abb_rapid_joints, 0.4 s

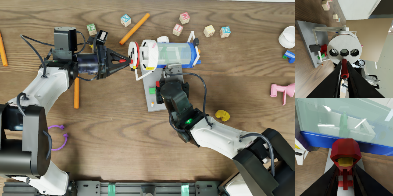R joints 37 93 34 26 25 15, 367 -59 100, 86 13 -49, 16 -99 2, 27. L joints -3 102 60 -5 71 -44, 379 73 181, 17 -95 -24, 5 -24 97, 13. Camera 40 33 856, 32 -3 -95, 0 -100 4
T_ROB_R: MoveAbsJ [37.1,93.4,34.5,26.5,24.7,14.6], vmax, fine, tool0;
T_ROB_R: g_MoveTo 26.5;
T_ROB_L: MoveAbsJ [-2.8,102.3,60.0,-5.1,71.2,-44.5], vmax, fine, tool0;
T_ROB_L: g_MoveTo 12.9;

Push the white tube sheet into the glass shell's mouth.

T_ROB_R: g_MoveTo 0.0;
T_ROB_L: MoveAbsJ [-4.6,102.1,57.6,2.2,69.9,-49.2], vmax, fine, tool0;
T_ROB_L: g_MoveTo 0.0;
